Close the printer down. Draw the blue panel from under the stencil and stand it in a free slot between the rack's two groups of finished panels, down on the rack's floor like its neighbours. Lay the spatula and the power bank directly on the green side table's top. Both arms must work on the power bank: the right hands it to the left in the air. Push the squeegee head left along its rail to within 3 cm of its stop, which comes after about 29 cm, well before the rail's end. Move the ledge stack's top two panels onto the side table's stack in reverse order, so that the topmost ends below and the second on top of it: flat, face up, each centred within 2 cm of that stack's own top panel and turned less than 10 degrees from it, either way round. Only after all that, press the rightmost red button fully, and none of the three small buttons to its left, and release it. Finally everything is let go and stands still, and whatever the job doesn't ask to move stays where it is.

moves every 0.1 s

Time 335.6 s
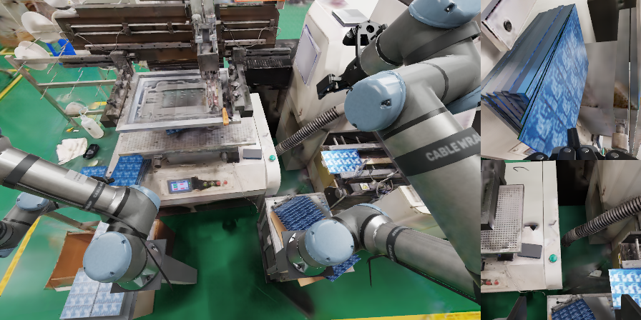C557 R573595371496589546600500509088 L346717362561539569528408527000

L513482476505475491500
L508488486503484495500
L505493492502491497500
L502497496501495499500
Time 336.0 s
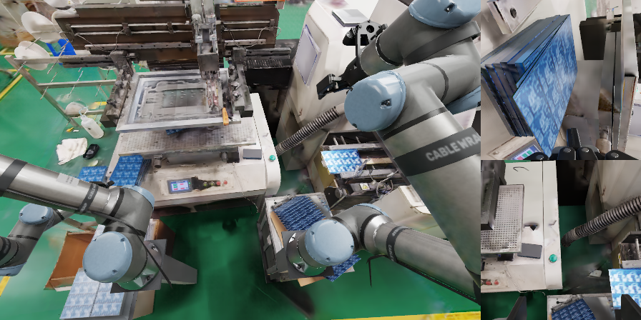C557 R573595371496589546600500509088 L349714358551533579518406528000

L501499499
L500500500
hold
hold
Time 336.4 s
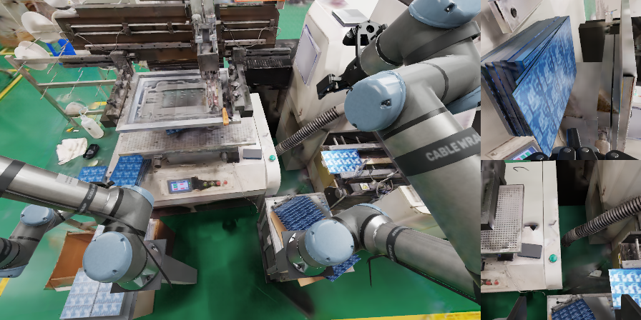C557 R573595371496589546600500509088 L349714358550533580517406528000

hold
hold
L499505498501498499514
L498511497503496498510
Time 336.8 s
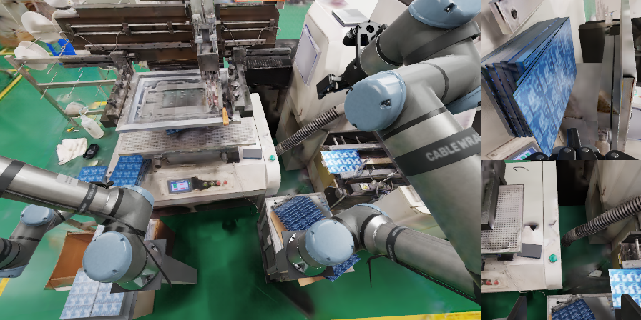C557 R573595371496589546600500509088 L349714358549533581517405528000

L497516495504494497510
L496520495505492496510
L497519495505493497500
L496520495505492497509
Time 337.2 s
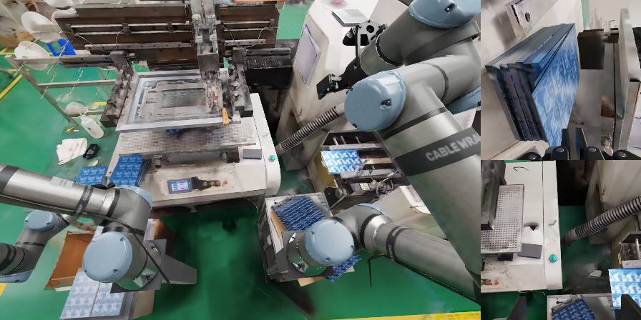C557 R573595371496589546600500509088 L348718357545528584513404525010

L496520495505492497510
L496521494505492497510
L496521494505491496510
L497519495505492497500
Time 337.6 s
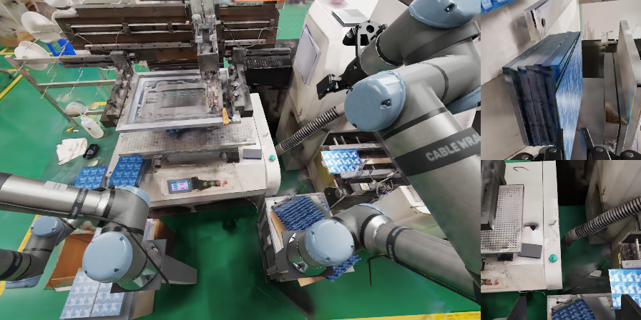C557 R573595371496589546600500509088 L346723355540524589509403522020

L498514501505494497500
L499509506506496497500
L500505510506498497500
L500503512506499497500
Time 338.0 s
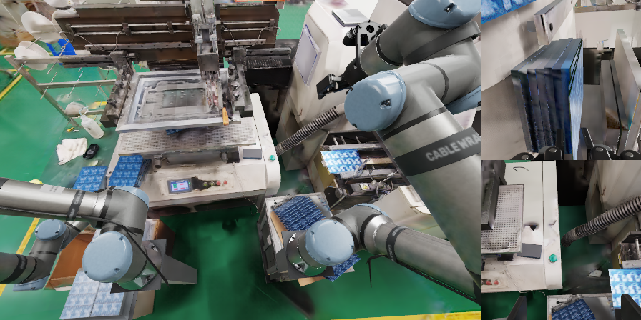C557 R573595371496589546600500509088 L346725356537519591506402518020

L500501513505500497500
L500501511504500498500
L500500508508500497490
L500500505511500496490
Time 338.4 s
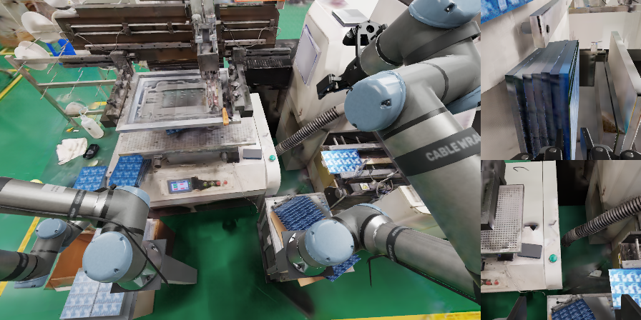C557 R573595371496589546600500509088 L346725359537513592504401513020

L501500503513500496484
L501500502512500496484
L500500501509500497488
L500500500506500498490
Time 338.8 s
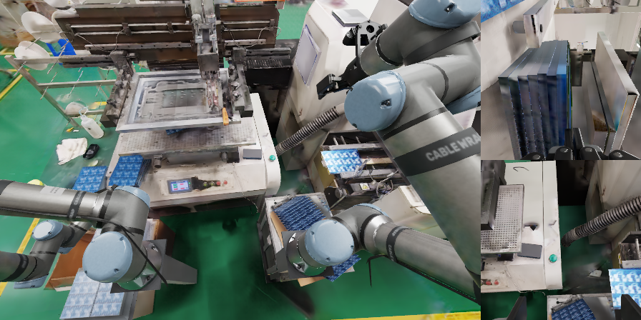C557 R573595371496589546600500509088 L346725359537503593501400503004

L500500500503500499495
hold
L500500502
L500500504
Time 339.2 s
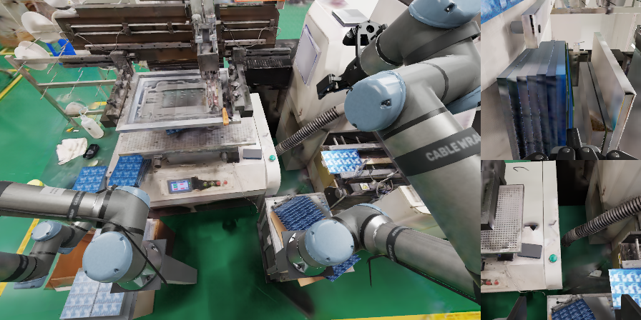C557 R573595371496589546600500509088 L346725359537501593500400501001

L499500506
L500500506
L500500507
L500500506
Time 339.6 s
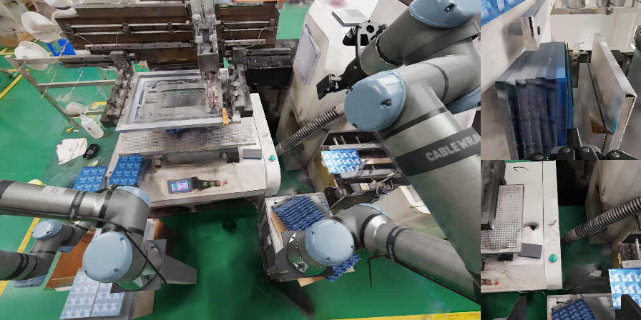C557 R573595371496589546600500509088 L346725361537501593500400501001

L500500506
L500500506
L500500506
L500500505
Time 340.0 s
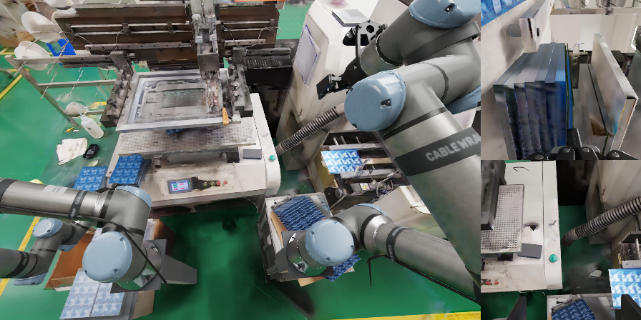C557 R573595371496589546600500509088 L345725362537501593500400501001

L500500505
L500500504
L500500504
L500500504
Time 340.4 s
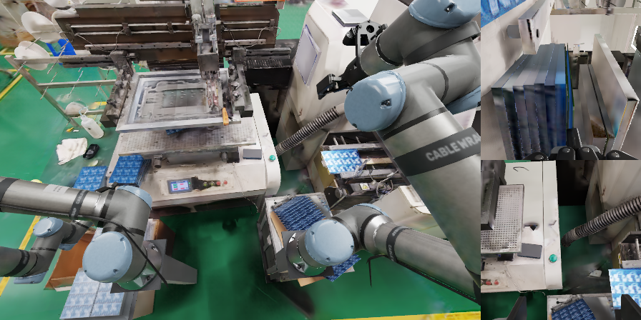C557 R573595371496589546600500509088 L345725363537501593500400501001

L500500504
L500500504
L500500505
L500500504
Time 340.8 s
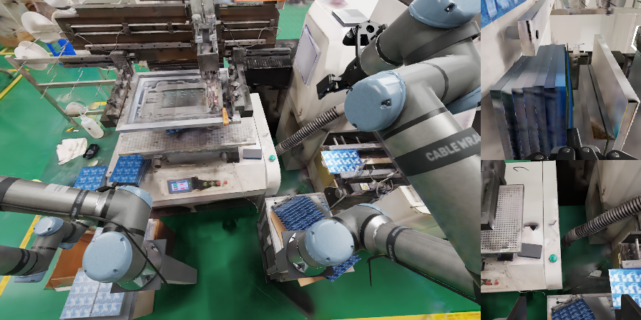C557 R573595371496589546600500509088 L345725364537501593500400501001

L500500504
L500500504
L501500503
L501500502
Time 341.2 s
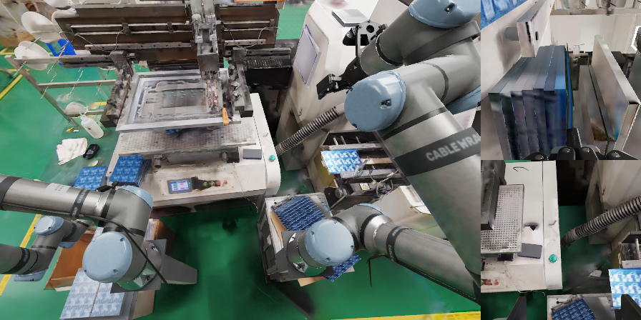C557 R573595371496589546600500509088 L345725365537501593500400501001

hold
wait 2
L501500497
L501500494
L502500489
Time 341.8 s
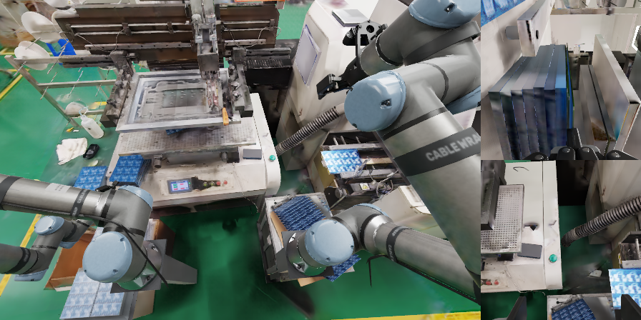C557 R573595371496589546600500509088 L345725365537501593500400501001

L502500485
L502500484
L502500483
L501500488496500501514
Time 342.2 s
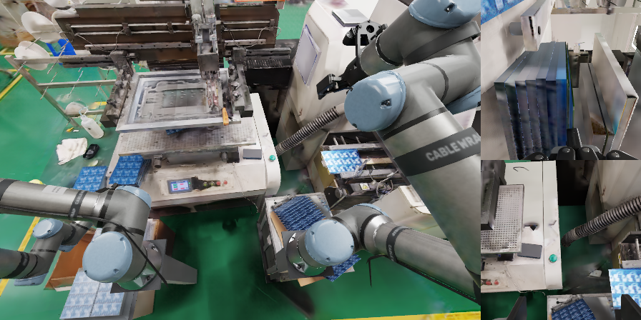C557 R573595371496589546600500509088 L346725361537501593500400502001

L501501492492500502514
L505501497491502503518
L509500500490503503518
L512500502491505503507
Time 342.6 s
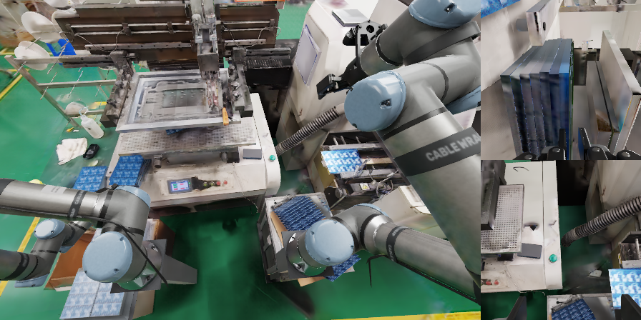C557 R573595371496589546600500509088 L347726360538508592502400508017

L514499503492505502505
L514499503494505502500
L513499503494505502500
L512499503495505502500
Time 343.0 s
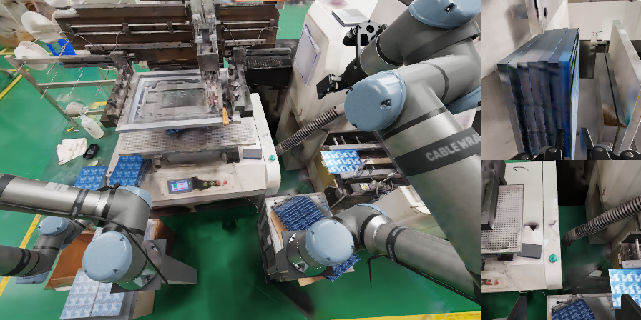C557 R573595371496589546600500509088 L350726361542514590504401514020

L511499503495504502500
L510499502496504501500
L507499502497503501500
L504499501
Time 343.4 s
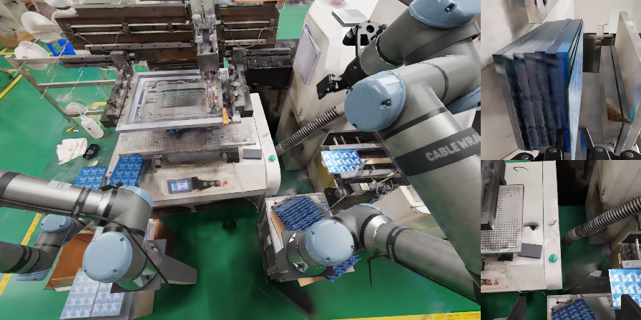C557 R573595371496589546600500509088 L353726361545518588505402517020

L502492499503501498493
L501485498507500495493
L500483497508500495484
L498484497507499495484
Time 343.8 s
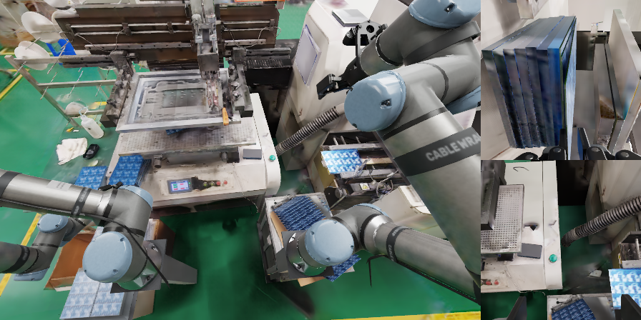C557 R573595371496589546600500509088 L353723361546513588502401514013

L498488498505499497486
L499493499503499498487
L499496499502500499495
L499498499
